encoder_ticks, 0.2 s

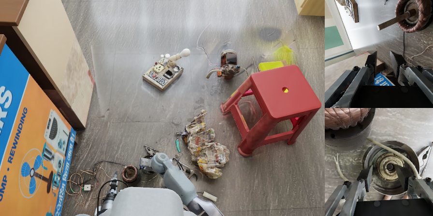R joints -49 85 -15 72 -49 -35 -55, 396 55 42, 17 24 -96, 99 -6 16, 47. L joints 110 -71 -18 -115 87 20 8, 301 220 202, 85 4 -53, -53 15 -83, 26. Camera 20 -23 1560, 46 1 -89, 5 -100 2
1496,3012,1881,2866,1492,1648,1428,47,3304,1238,1839,737,3036,2277,2141,26

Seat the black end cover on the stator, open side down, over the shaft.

1510,3018,1886,2842,1497,1660,1431,68,3304,1238,1839,737,3036,2277,2141,28
